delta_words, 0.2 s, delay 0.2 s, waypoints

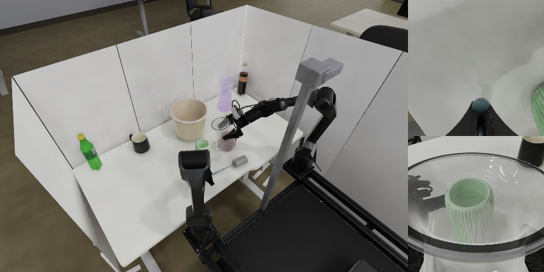R 91 821 813, -85 47 -23, -23 5 97, 76. L 19 1007 683, 23 93 29, -51 -13 85, 2. Camera 1049, 0 72 69, 100 0 0

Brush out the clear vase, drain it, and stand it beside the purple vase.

R left 4 up 13 near 1 tipnear 1 tipleft 2 close 40 L left 20 up 89 near 20 tipaway 10 cw 13 tipleft 7 close 2
